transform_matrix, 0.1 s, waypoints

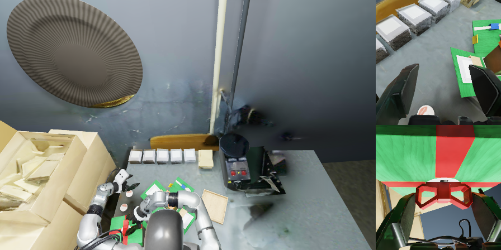R 136 212 184, -37 68 -63, -93 -21 32, 62. L 360 215 169, 53 -64 -55, -76 -65 3, 59. Camera -50 -46 1071, 66 -4 -75, -4 -100 1
right matrix: -0.087 -0.926 -0.368 0.136 -0.703 -0.205 0.681 0.212 -0.706 0.318 -0.633 0.184; gripper: 0.062
left matrix: 0.381 -0.755 0.533 0.360 -0.398 -0.654 -0.643 0.215 0.834 0.033 -0.550 0.169; gripper: 0.059

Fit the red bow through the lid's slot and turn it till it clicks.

right matrix: 0.062 -0.989 -0.137 0.116 -0.711 -0.140 0.689 0.266 -0.700 0.055 -0.712 0.142; gripper: 0.021
left matrix: 0.389 -0.742 0.545 0.360 -0.407 -0.670 -0.621 0.222 0.826 0.019 -0.563 0.169; gripper: 0.060
